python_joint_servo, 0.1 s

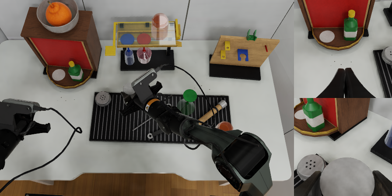R joints 41 108 -56 5 -16 -6, 384 21 160, 65 56 -52, 65 -76 -1, 49. L joints 11 49 -29 -33 25 41, 275 302 259, 81 -11 -58, -14 -99 -1, 0. Camera -2 -38 1001, 39 0 -92, 0 -100 0
right.servo_j([0.710, 1.878, -0.981, 0.088, -0.286, -0.102])
right.gripper.move(0.049)
left.servo_j([0.198, 0.862, -0.512, -0.572, 0.438, 0.718])
left.gripper.move(0.000)

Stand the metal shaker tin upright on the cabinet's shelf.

right.servo_j([0.715, 1.878, -0.978, 0.114, -0.298, -0.116])
right.gripper.move(0.036)
